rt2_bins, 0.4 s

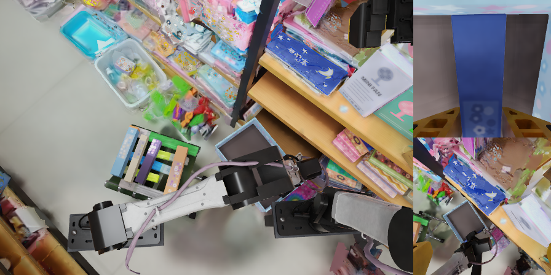R 273 -279 308, 45 -2 -89, -2 -100 1, 94. L 130 -222 -317, 7 -9 -99, -84 -55 -1, 30. Camera -2 27 704, 28 -2 -96, -6 -100 0

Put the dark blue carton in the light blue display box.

0 128 128 128 128 128 128 0 128 128 128 128 128 128 141
